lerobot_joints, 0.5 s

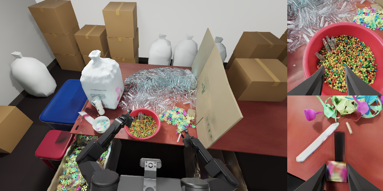R joints -23 46 42 -80 -51 1 45, 465 -325 14, 46 18 -87, 36 -93 0, 35. L joints 38 -37 -38 101 50 5 -56, 529 155 241, 65 -44 -62, -56 -83 0, 35. Camera -87 17 1206, 67 4 -74, 6 -100 0
{"right_j1.pos": -23.4, "right_j2.pos": 46.0, "right_j3.pos": 42.1, "right_j4.pos": -79.8, "right_j5.pos": -51.3, "right_j6.pos": 1.1, "right_j7.pos": 45.1, "right_grip.pos": 35, "left_j1.pos": 38.4, "left_j2.pos": -36.6, "left_j3.pos": -37.9, "left_j4.pos": 100.6, "left_j5.pos": 50.4, "left_j6.pos": 4.7, "left_j7.pos": -56.4, "left_grip.pos": 35}

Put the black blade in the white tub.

{"right_j1.pos": -23.6, "right_j2.pos": 47.2, "right_j3.pos": 40.8, "right_j4.pos": -83.7, "right_j5.pos": -52.4, "right_j6.pos": -0.1, "right_j7.pos": 48.5, "right_grip.pos": 0, "left_j1.pos": 37.7, "left_j2.pos": -35.9, "left_j3.pos": -37.3, "left_j4.pos": 100.3, "left_j5.pos": 52.7, "left_j6.pos": 5.7, "left_j7.pos": -55.2, "left_grip.pos": 36}
